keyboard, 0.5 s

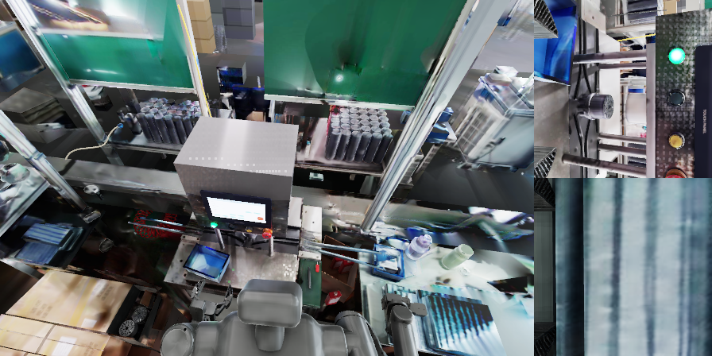R 578 1385 304, 15 99 -4, -18 -1 -98, 105. L -214 1082 377, 19 26 95, 98 0 -20, 105. Camera 1402, 0 75 66, 100 1 0

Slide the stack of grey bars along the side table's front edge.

R> d16 r1
